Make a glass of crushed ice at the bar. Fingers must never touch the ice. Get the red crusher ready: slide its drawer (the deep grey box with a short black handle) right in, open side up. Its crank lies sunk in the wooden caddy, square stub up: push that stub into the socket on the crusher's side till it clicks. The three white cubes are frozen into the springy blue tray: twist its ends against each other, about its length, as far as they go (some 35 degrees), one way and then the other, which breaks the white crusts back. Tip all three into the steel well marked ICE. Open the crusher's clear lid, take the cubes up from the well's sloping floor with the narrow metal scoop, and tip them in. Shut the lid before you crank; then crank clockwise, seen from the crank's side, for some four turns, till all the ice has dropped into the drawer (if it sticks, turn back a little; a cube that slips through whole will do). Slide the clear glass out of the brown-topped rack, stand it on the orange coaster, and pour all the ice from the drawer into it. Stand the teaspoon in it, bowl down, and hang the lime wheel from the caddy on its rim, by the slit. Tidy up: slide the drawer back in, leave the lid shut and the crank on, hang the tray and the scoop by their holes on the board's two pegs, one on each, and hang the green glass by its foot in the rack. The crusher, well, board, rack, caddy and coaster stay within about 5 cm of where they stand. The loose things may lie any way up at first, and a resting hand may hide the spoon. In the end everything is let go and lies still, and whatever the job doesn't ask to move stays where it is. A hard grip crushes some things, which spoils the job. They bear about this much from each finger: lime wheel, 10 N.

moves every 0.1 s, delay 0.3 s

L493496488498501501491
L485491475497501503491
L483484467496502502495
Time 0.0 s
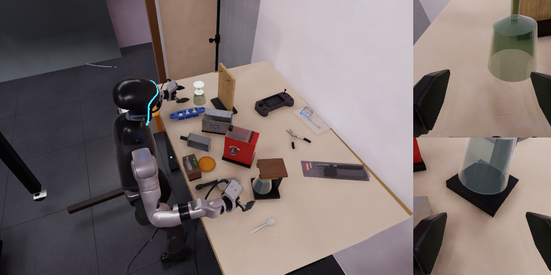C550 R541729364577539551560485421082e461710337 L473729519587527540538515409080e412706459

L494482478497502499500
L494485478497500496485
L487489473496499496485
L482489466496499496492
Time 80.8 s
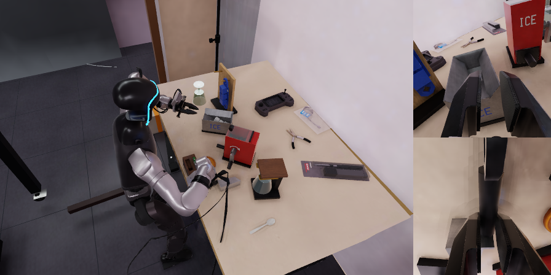C550 R509737385525597509468500595015e487686337 L490707463595505470469524408019e425673475

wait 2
R500488501 L507488488511497490506
R501476501501500500490 L514475476523494480506
R505460513510503498490 L518467464532494473515
R508451525518505497490 L519463462534493471512
R510444534526507496490 L519462463535493470506
R511440536529508496490 L519460462535493470500
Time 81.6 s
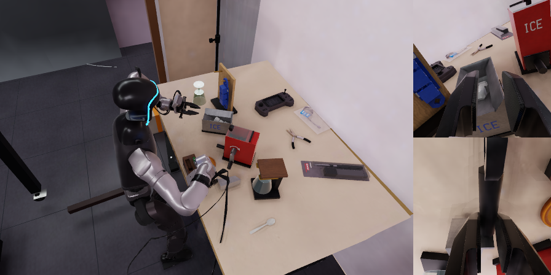C550 R509731385525596510469498595015e487684336 L494701458597494477482546413029e426672475

R511439537531509497490 L519460463534492469500
R511438538532509498490 L518460464534491469500
R511438539533510498490 L511473477523494479500
R511438540533510497490 L505484490511496489500
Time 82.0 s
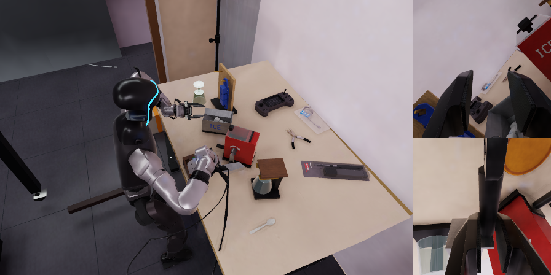C550 R513710397532586539478466592015e487679336 L501688444592468477514581442035e431673475

R511441544532509495490 L501492497503499496500
R513444545530508494490 L500493496501501497500
R517449548529508490490 L500494496500502497500
R521454548529509488490 L500494497500501497500
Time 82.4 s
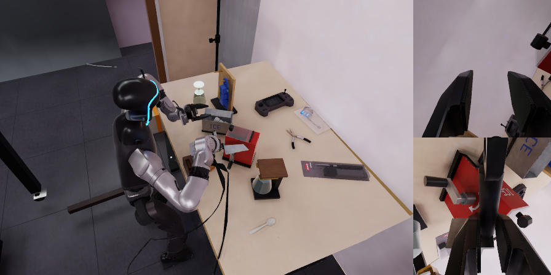C550 R515693409538569562485439577015e490680339 L503685440589461477526586456035e435674474

R525465551530511484490 L500495497
R529471553531513480490 L500497498
R522480533520510484490 L500498498
R514486512509507489490
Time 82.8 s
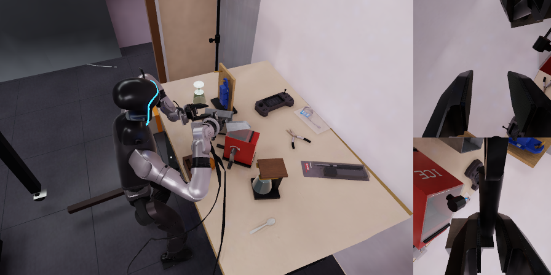C550 R518679427548539578482417552015e494685351 L503684440588459476527585456035e435674474

R507489500503504494490
R502490501502501497490
R501490501502500497490
R501491501502500498490
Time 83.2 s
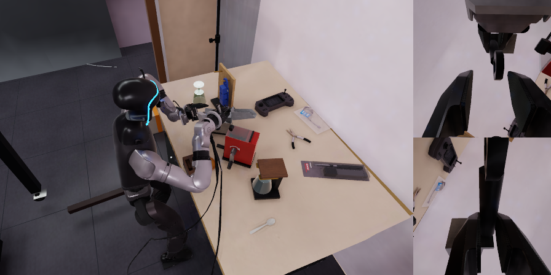C550 R523677435559520578476412541015e495689359 L503683439588459476528585456035e435674474

R501493501
R501495501
R500497500
hold
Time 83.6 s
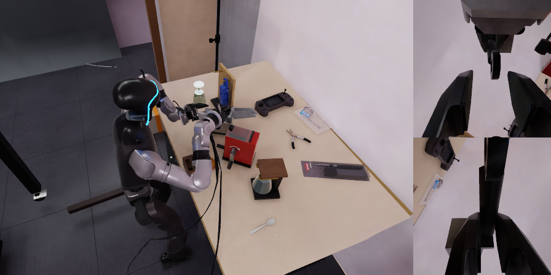C550 R524675435559519578475412540015e495689360 L503683439588459476528585456035e435674474

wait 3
L509497497503509496500
L518494493506518491500
L527491492507519491500
L530489493506514494500
